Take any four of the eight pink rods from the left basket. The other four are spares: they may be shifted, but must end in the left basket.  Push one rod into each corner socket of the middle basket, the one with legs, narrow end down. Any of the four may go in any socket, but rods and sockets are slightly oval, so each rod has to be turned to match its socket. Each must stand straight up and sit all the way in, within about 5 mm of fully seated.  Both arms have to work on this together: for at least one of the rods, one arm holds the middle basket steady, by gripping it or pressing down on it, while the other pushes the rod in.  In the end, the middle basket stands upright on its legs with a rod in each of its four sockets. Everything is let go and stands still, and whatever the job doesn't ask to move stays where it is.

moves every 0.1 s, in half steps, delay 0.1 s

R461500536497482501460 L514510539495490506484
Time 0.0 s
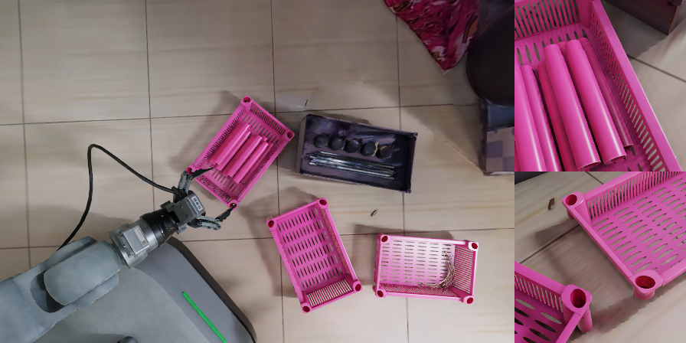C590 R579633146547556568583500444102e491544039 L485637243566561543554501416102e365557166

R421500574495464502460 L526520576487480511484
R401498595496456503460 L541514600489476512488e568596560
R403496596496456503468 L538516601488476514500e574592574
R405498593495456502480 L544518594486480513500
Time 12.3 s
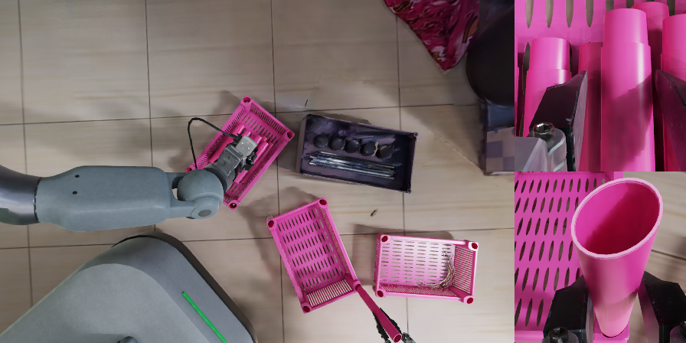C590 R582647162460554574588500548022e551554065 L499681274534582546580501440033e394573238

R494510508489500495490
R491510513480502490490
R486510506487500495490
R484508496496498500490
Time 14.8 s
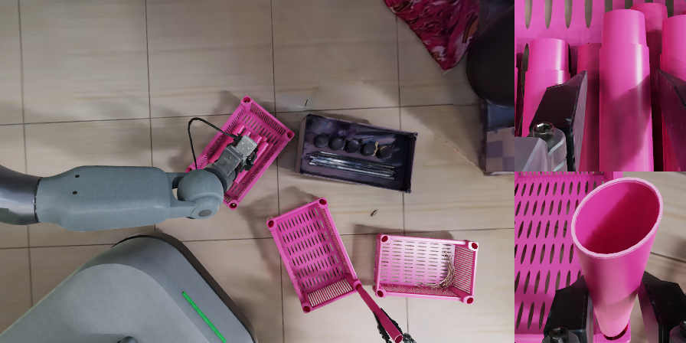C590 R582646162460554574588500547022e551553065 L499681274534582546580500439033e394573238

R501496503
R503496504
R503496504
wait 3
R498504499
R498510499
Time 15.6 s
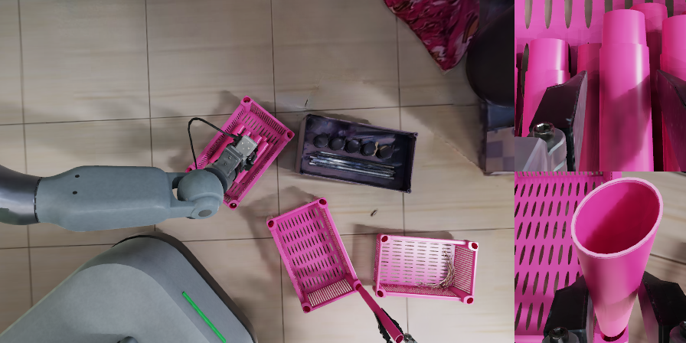C590 R582645163460554574588500548022e551554065 L499681274534582546580500439033e394573238

R499512497
R500512496
R500510500
R499512502495500497490
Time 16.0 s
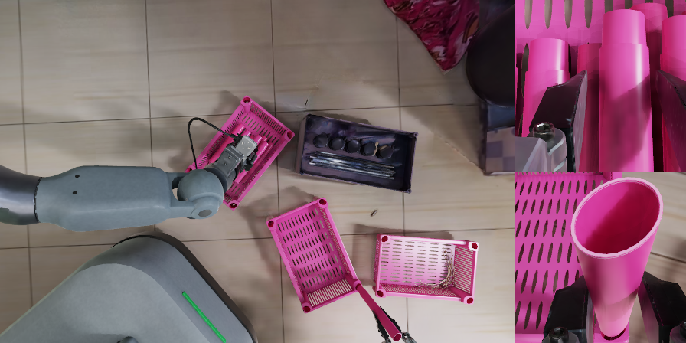C590 R582647163460554574588500548022e551554066 L499681274534582546580500439033e394573238

R496512507488502494490
R494508512482502491490
R489502508489500495490
R491498504
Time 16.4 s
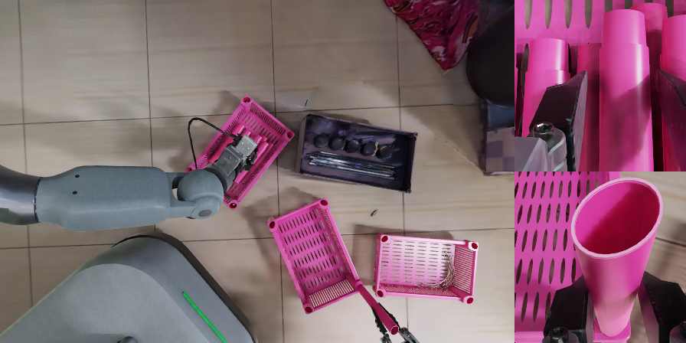C590 R582649164464562570589499547022e552553065 L499681274534582546580500439033e394573238

R496504495
R499504497
R499504497
R499504497
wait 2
R496504503491500495490 L503500499500500500468
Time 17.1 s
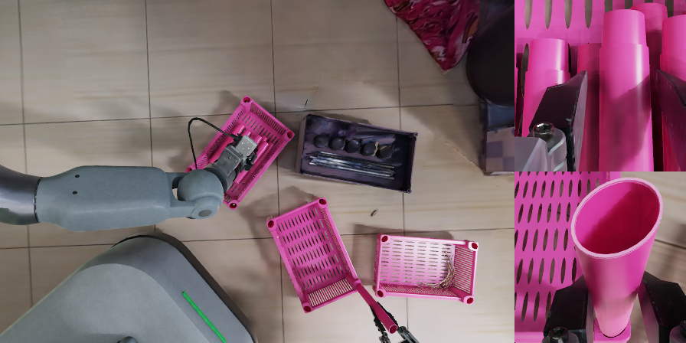C590 R581649165464562570588500547022e552552064 L499681274534582546580500439033e394573238

R495506511482500491490 L504500497500500500468
R491500518484498492490 L504500497500500500477
R489500521488498492490 L501502498500500500477
R495504513494500495490 L501502498500500500477
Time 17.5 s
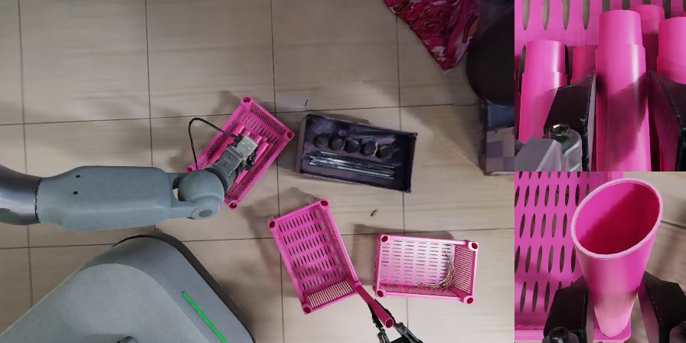C590 R581651166467571562589500546022e552550063 L499681274534582546580500439025e394573238

R495506509
R501504503
hold
R503498504
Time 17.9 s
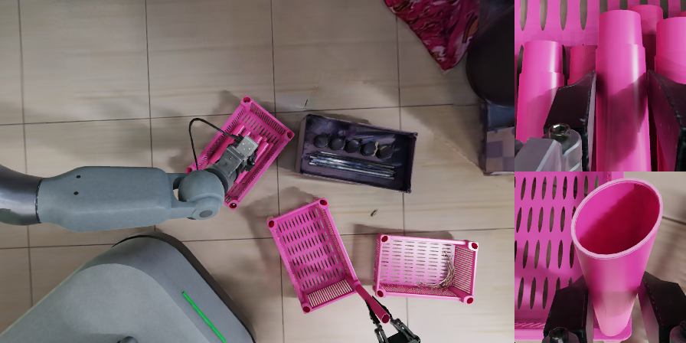C590 R580652167468573561589500546022e553550063 L499681274535582546580500439025e394573238

R503498504
R503498504
hold
hold
hold
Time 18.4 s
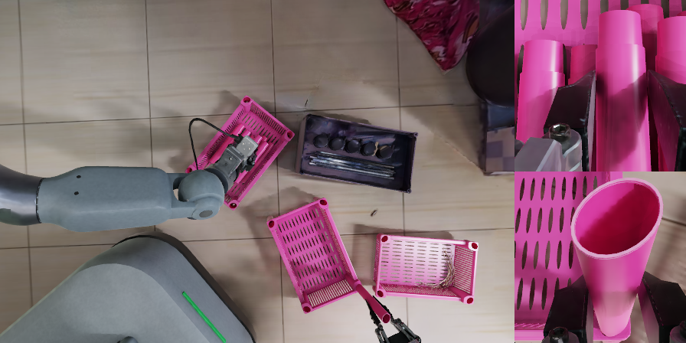C590 R580652167468573561589500546022e553550064 L499681274535582546580500439025e394573238

hold
hold
hold
R500500500500500500519 L500480500
R500500500500500500519 L500458500
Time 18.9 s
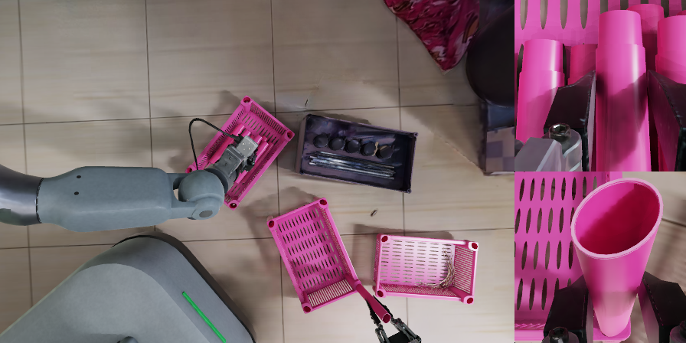C590 R580652167468573561589500546023e553550063 L499681274534582546580501439025e394573238

R507484486500500500516 L505426496494500495490
R514468473500500500506 L506406488488500489490
R526440450504496488500 L517400450476502476490
R528422440510492480500 L524406409464504466490
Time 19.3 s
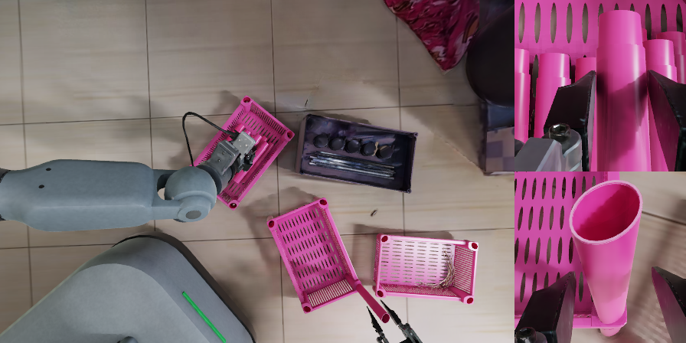C590 R582647163469573562589498546040e553544060 L499667271538583540580492440025e387567241

R493404456520482456500 L526424385456504459490e429450488
R464412479524478440500 L527436381453502456490e437458479
R429436497517478464500 L512466429471500474490
R410466512514480469500 L514470433470502475490
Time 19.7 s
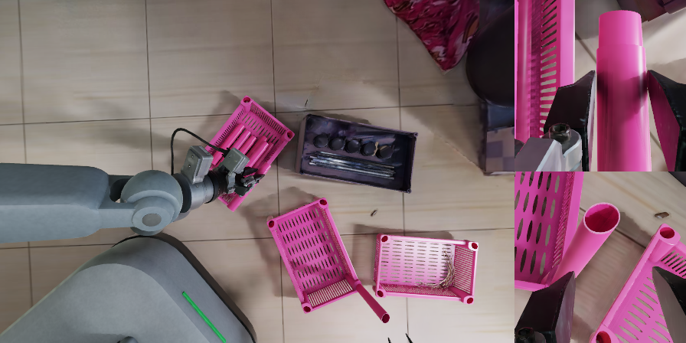C590 R584630156486571569577464552040e555516051 L505653249561578514571454447025e375557240

R427478519516486470500 L519474454477502479490
R392476526519480463500 L515474436470502475490
R426482518514486469500 L516478456477500479490
R395484529518484469500 L522474444470500475490
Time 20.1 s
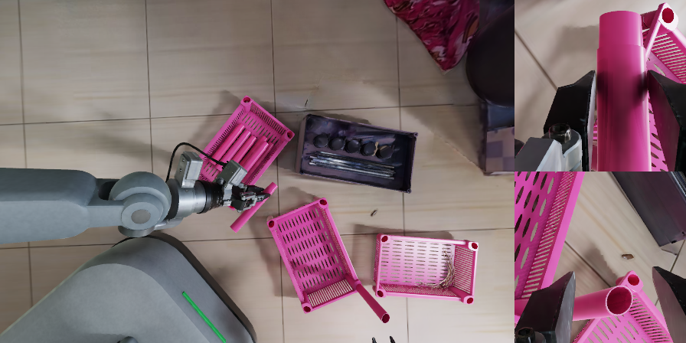C590 R571624161497564577557438554040e559502053 L509647236574567498560432457025e372556238

R388486543526480446500 L549448417455502461490
R347488556527478451500 L566442419453502460490e512548455
R354492560525482456500 L577446443457502465490e528562454
R371500566522486462500 L578456462467500472490
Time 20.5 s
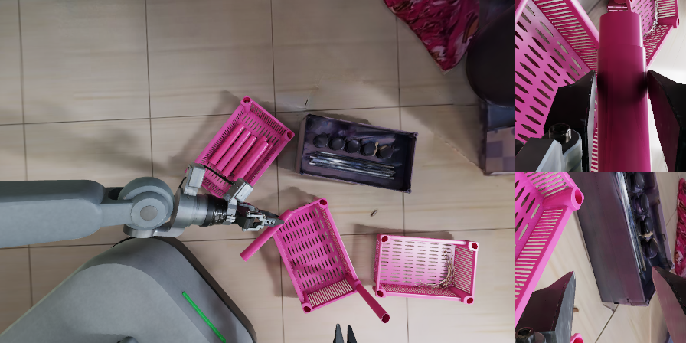C590 R547621170505550587521415548040e553514049 L520637220588542480538410480025e373561233

R377508569517488466500e396640471 L571474471477498479490
R401518584514492473500e395642493 L552488468484500487490
R427530593511496479500 L535498471490500493490
R468532592507498486500 L518500487
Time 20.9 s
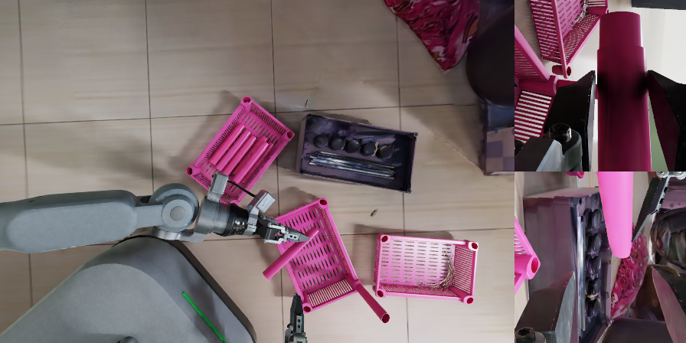C590 R524624186507537593495407538040e535541045 L533631213593526474526403495025e381571227

R497532584503500495500 L505500496
R511526562 L500500504
R507520547 L500498504
R502514521 L500498504
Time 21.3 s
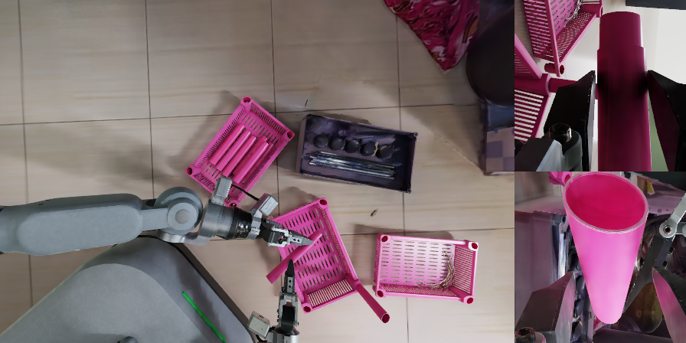C590 R522629202508534594490407535040e528558053 L534632211593525474525403497025e382573226

R502504505 L501498503
hold
hold
hold
R499504497499498502460
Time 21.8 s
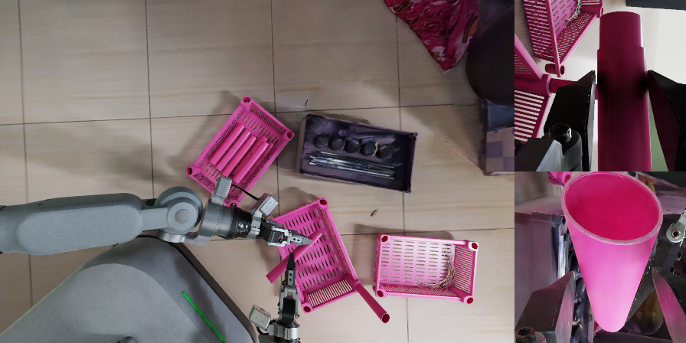C590 R522630204509534594490407535040e527560054 L534632211593525474525403497025e382573226

R498504495499496502460
R502502496500498500472
R501502498500500500479
R501502498500500500479
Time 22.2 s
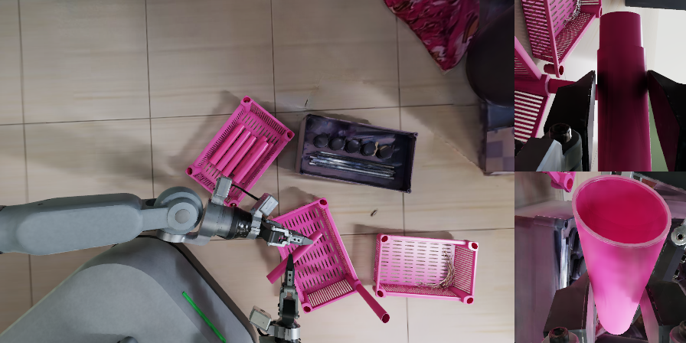C590 R522630203507535594490407535022e528560054 L534631211593525474525403496025e382573226

R501502498500500500479
L499500502500500500514
L499500502500500500513
R501496485 L476494508500500500511
R499488470 L453488512
R501484442496508521490 L425496522511500510500
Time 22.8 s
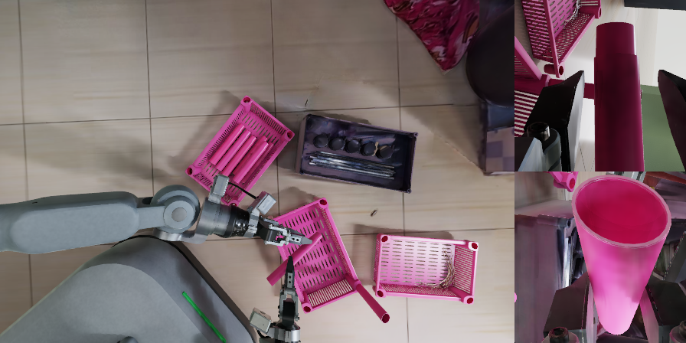C590 R522630201507535593490407536022e529557053 L531630213593525474524403496036e380570227

R502482422495516540490 L410502530519500519500
R521494407492520559490 L436532559535500532500
R541506399489526573490 L469564583549498541500
R556508400487528574490 L485560603558498545500e514504516
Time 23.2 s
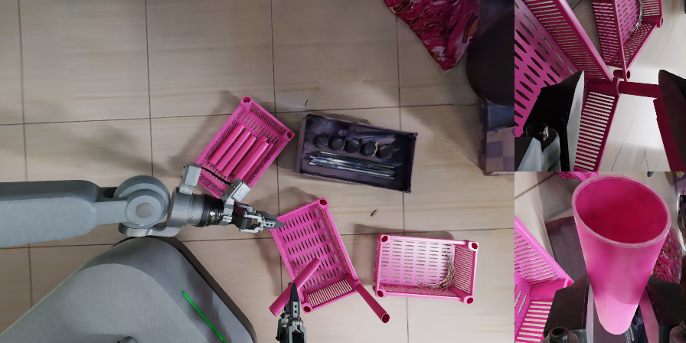C590 R525630184505542590528413539022e534542046 L517637224587547483543412477036e371559233

R546506407488526575490 L483552608559498551500e525518513
R545508408488526575490 L481538612560496549500
R546514402486528576490 L476538607560498549500
R543526399485526573490 L470546593553498545500
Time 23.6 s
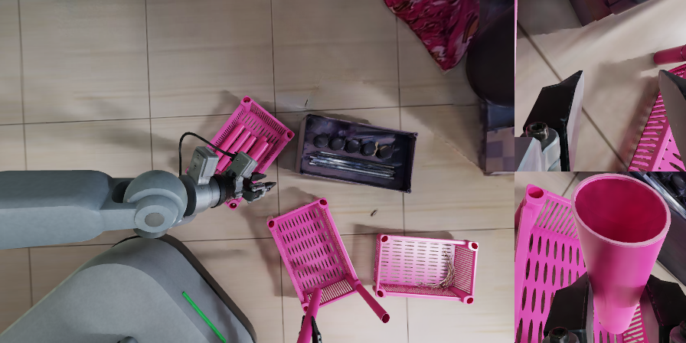C590 R535631164496551586579449534022e545523044 L511650249562577514571453447036e377563236

R541534398487524570490 L470550588546498542500
R535550419490520554490 L472562564534500534500
R525562439491514540490 L481564546527500525500e543540482
R515554472495508522490 L483560520516500517500e530534477
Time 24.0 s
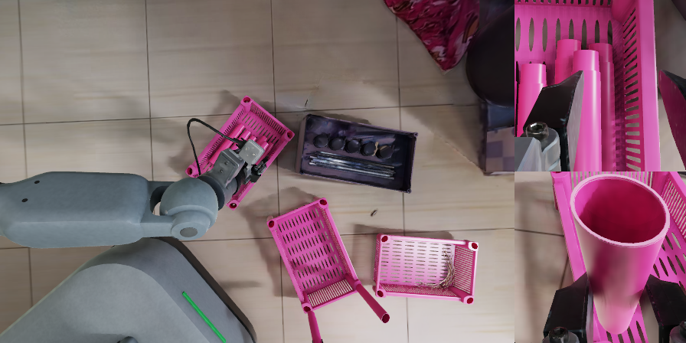C590 R541639147485554583597493522022e550516046 L505659266540582541579492439036e387570237

R514542491500504504490e457550482 L491550504506498510500
R506522501e469532486 L496528500
R505506498 L497512496
R504498500 L498504499
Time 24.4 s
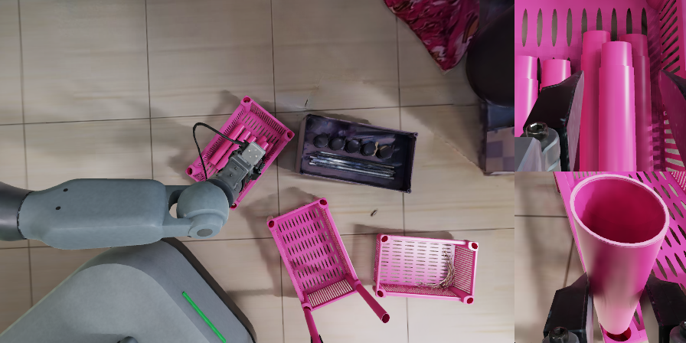C590 R543646144484553583598500519022e544524044 L504667268535582545580500440036e392575233

L499502497
L499502497
L500502496
L499502497
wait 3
R499502497 L503534504
R500504496 L507568508
R500506496 L501564507
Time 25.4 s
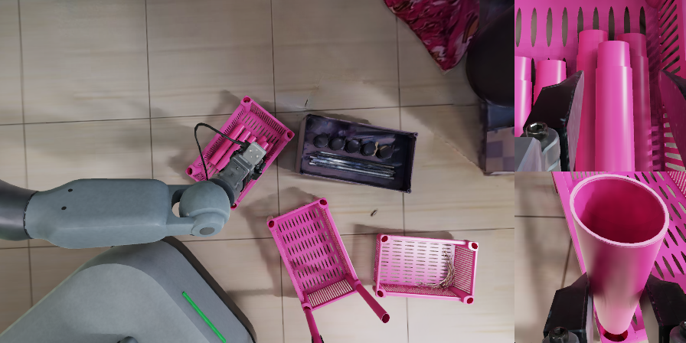C590 R543646144485553583598499519022e544524044 L505671268535582545579499439036e393576233

R499504497 L496544507
L498526504
L499520502
L499514502
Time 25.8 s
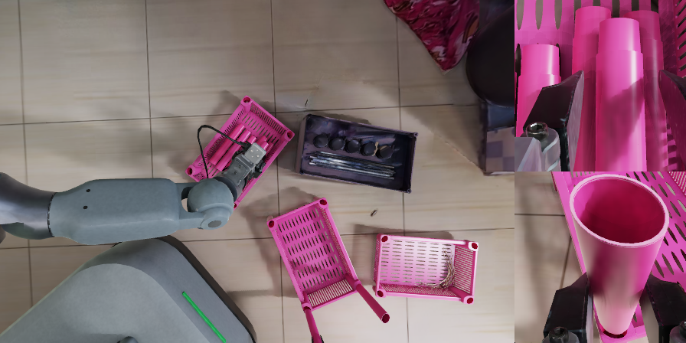C590 R543646144485553583598499519022e544524044 L505680269534582545579500439036e396578232

Re486506493 L501508503
Re486506493 L500504500
hold
hold
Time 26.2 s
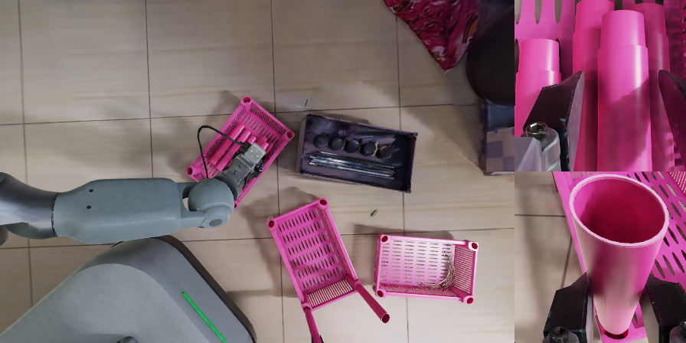C590 R543646144484553583598499519022e542525043 L504681269534582545580500439036e397578231

hold
hold
hold
hold
hold
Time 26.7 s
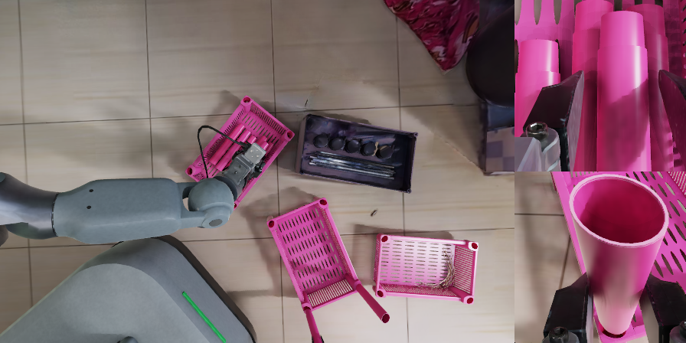C590 R543646144485553583598499519022e542525043 L504681269534582545580500439036e397578231

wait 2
R498504499
R498508499
R499510502497500501490
R500510504496500500490
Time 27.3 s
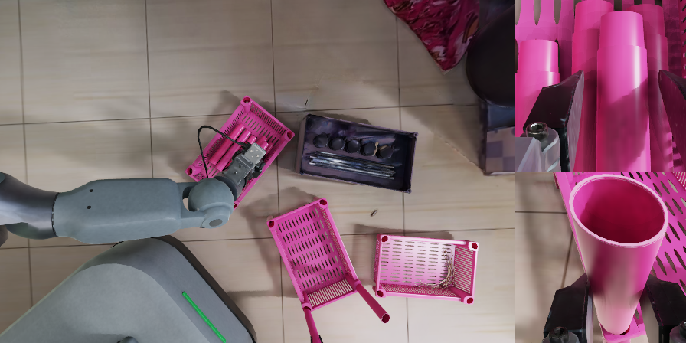C590 R543647143484554583598500519022e542526043 L505681269534582545580500439036e397578231

R498508512488500498490
R496512516479500496490
R496498516488498496490e503492499
R498496508
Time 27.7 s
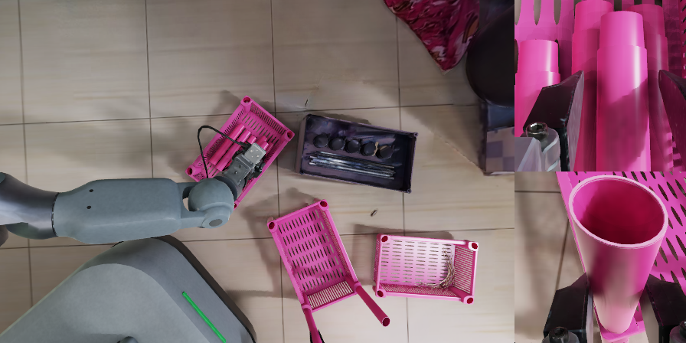C590 R543650145485562577598500519022e543525043 L505681269534582545580500439036e397578231

R498496504
hold
hold
hold
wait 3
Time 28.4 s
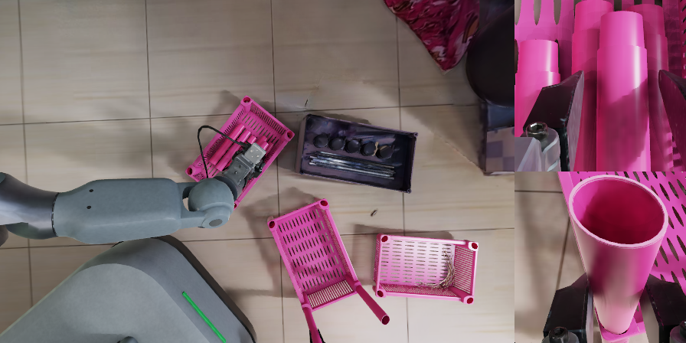C590 R542649146485562577598500519022e542524043 L505681269534582545580500439036e397578231

R501502507491500500490 L500500500500500500464
R500504513481502497490 L500500500500500500464
R500502522482500495490 L500500500500500500475
R497502523486500497490 L500500500500500500476
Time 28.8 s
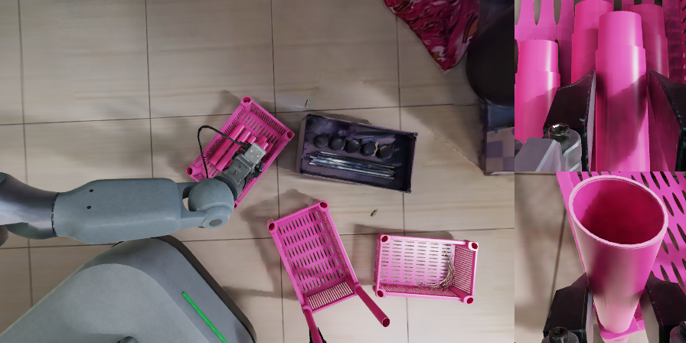C590 R542651146487569571598500518022e544523043 L505681269534582545580500439025e397578231

R499504515494500499490 L500500500500500500476
R495506509
R497508501
R498504499
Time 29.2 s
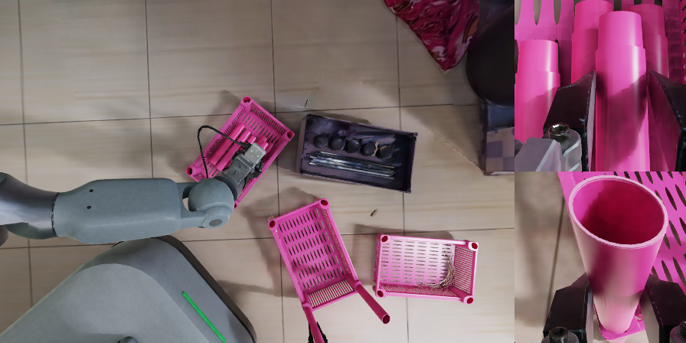C590 R542652149487573568598500519022e543525044 L505681269534582545580500439025e397578231

hold
hold
R500500500500500500519 L500480500
R500500500500500500519 L500462500
R503484486500500500516 L503430499495500493490
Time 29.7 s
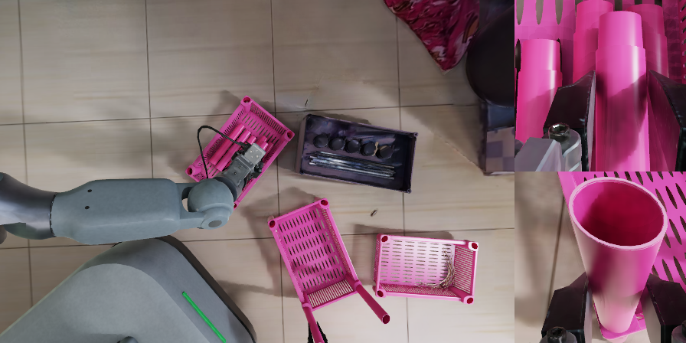C590 R542652149487573568598500519029e544524044 L504679269534582545579500439025e395577232

R506468471500500500506 L503408495488498485490
R508446450503496495500 L493396470470494467490
R507428438506494492500 L486394441454490449490
R487408464513486480500 L477406432449488447490e385412483
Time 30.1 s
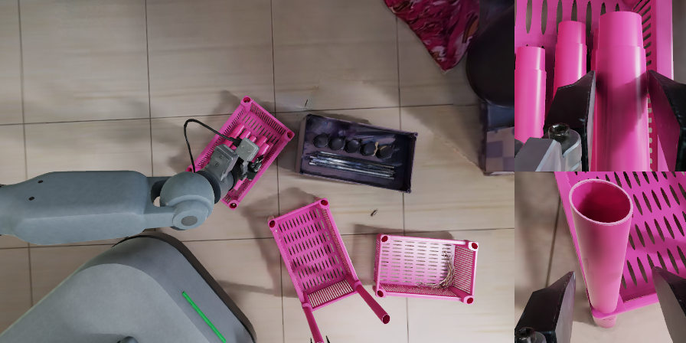C590 R545643142490571570598496519040e554510049 L504662264548582532579476444025e383568234

R464394495521480468500 L481418427447490446490e404422473
R434408549528478463500 L489428429447488446490
R431436590531476457500 L492434437449488447490
R436454620539478455500 L511436438447488446490
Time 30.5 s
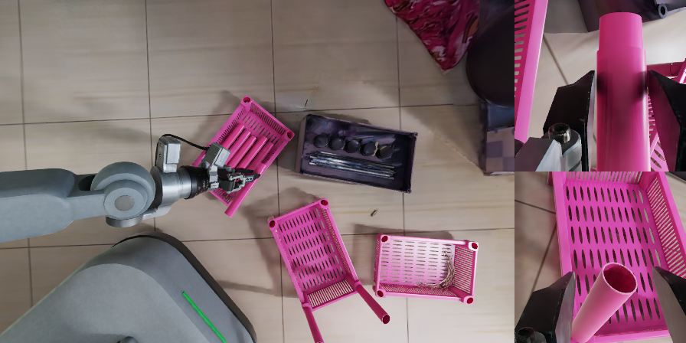C590 R538625146495561579589466531040e565497062 L503644248577563508562427470025e366555230

R444466626542478450500 L521442446445488449490
R449482625540478449500 L543442448447488450490
R456490626538478448500 L555446450450488449490e527568431
R460500626536480451500 L559462452457490457490e539574432
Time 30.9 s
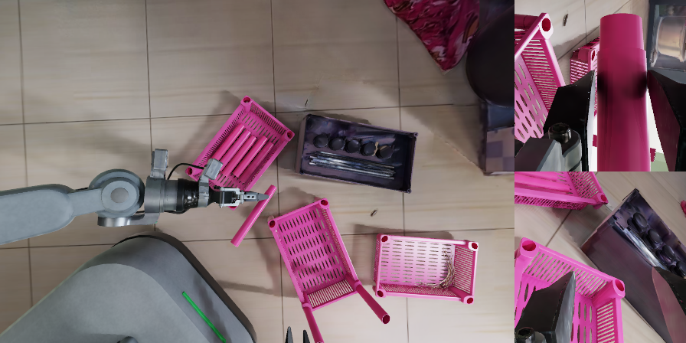C590 R523619171495536593563428531040e541523043 L510630235596528496528404507025e364558221

R458506625535482455500 L555478459466492466490
R465512621529484461500e428644553 L546488467480494478490
R470516620524484467500 L535498471488496489490
R484518604515492480500 L516500486494500495490
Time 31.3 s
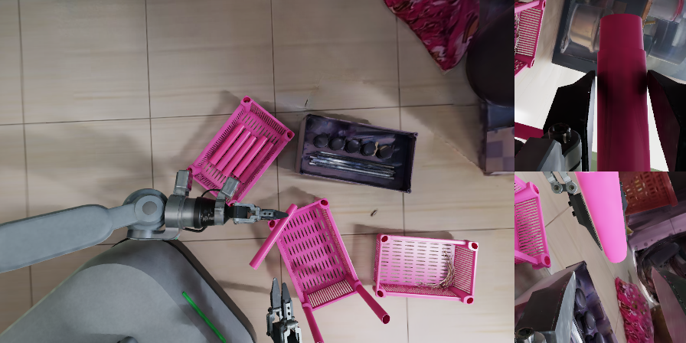C590 R514619196490516598532407518040e523554048 L520625227600506497507405529025e371569210

R494516589505498494500 L506500496
R495514563 L500500504
R496508547
R497506523
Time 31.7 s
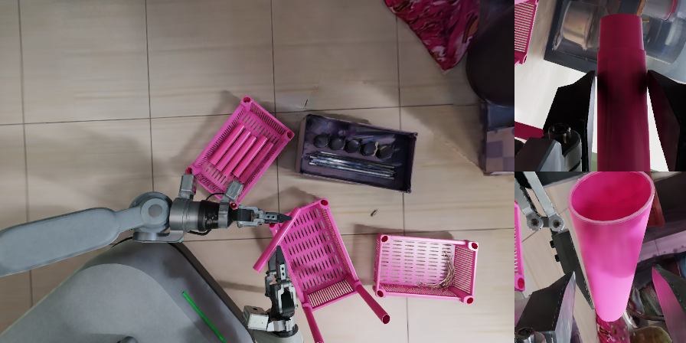C590 R512621213488512599526405514040e518568058 L521625225600505497505405531025e373571209

R500502509
R502504501
hold
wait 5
R500500500500500500460
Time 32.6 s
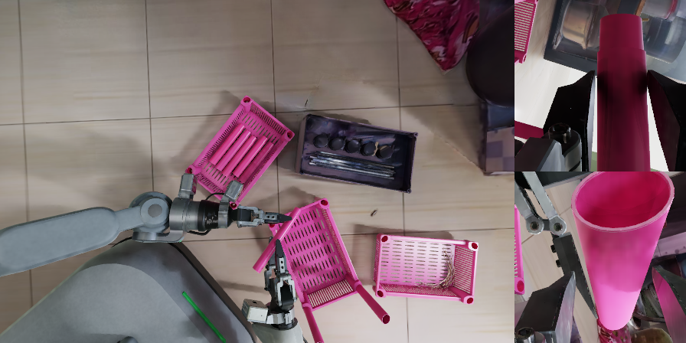C590 R512622215488512599526405515040e518570060 L521625225600504497505405531025e373571210

R500500500500500500460
R500500500500500500472
R500500500500500500477
R500500500500500500477
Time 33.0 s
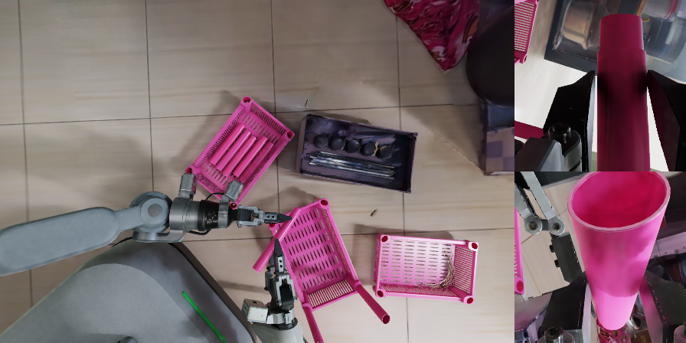C590 R512622215488512599526405515024e518570060 L521625225600505497505405531025e373571210

R500500500500500500477
L500500500500498500514
L500500500500498500513
R501500489 L473498500500500500510
R502498479 L445500501
R506504467487496511490 L415516517517504520500
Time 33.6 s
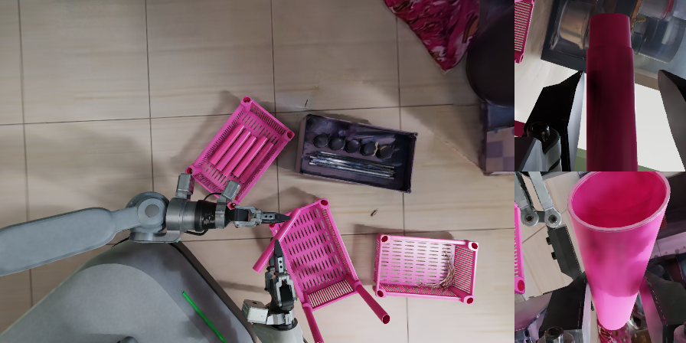C590 R512622214488512599526405515024e519569060 L518624226600504497504405531036e370568211

R510510463474492525490 L401526530534506535500
R514516478463488533490 L424536560549510550500
R512524495457486539490 L456550576556512558500
R516518508457486539490 L480542591560514558500
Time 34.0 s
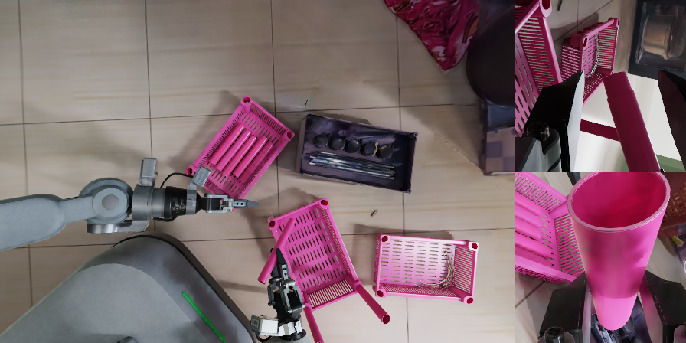C590 R513628207477531592544419538024e525564057 L501633235594535497535406504036e360554220

R520520510457486539490 L489542587560514558500
R520522510457486539490 L495536588560514558500e529514540
R521530511456488538490 L497538584558512557500e543540529
R518534509455488540490 L495546583558512557500
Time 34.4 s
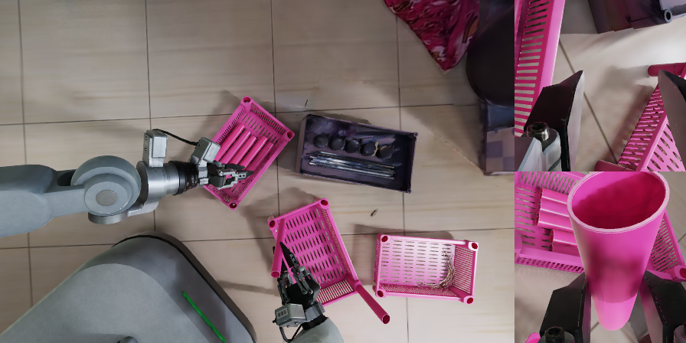C590 R514633208455549575559453566024e536567067 L497645255569571513570439462036e364551231

R519538507455488540490 L494558582558514557500
R521544504459488535490 L493568562548512547500
R516548504464490531490 L491576543538508540500
R512542502481496515490 L491568518523504525500e548552482
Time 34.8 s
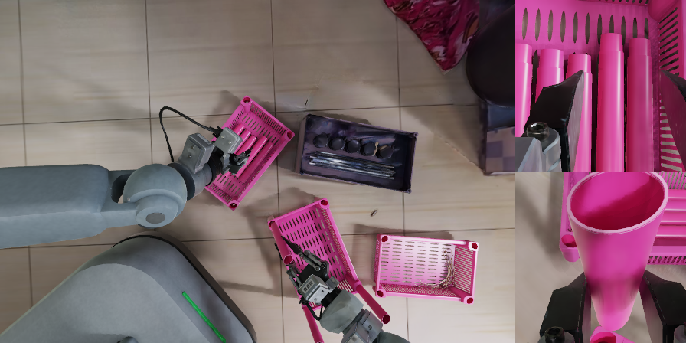C590 R516640208434553553559493580024e544574084 L494656270542582539580488441036e376563234

R510534503494502504490 L498552504511502514500e532536481
R504518497 L495530502505500507500
R499504502 L497512501
L497504501
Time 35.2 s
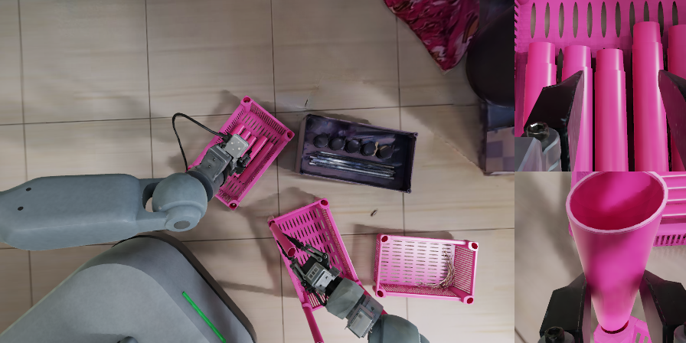C590 R517646209432554550559501581024e545576090 L494664272535582546580500439036e383570231

L498504499
L498504499
L498502499
L499502497
